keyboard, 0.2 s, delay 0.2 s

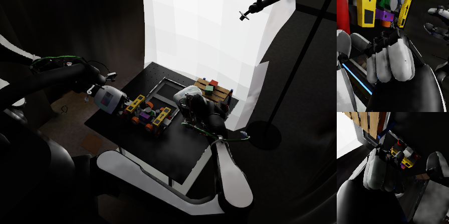R 69 766 605, -33 94 -9, 27 0 -96, 50, tips 35 108 72, 37 34 78, 23 74 6, 39 72 -7, 54 70 -19. L -206 822 703, 0 100 -3, 82 -1 -57, 0, tips 36 -86 69, 35 -60 71, 19 -74 13, 34 -73 -1, 49 -73 -14. Camera 899, 0 77 64, 100 0 0

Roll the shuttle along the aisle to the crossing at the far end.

R> z6 L> d21 r1 s15 e4
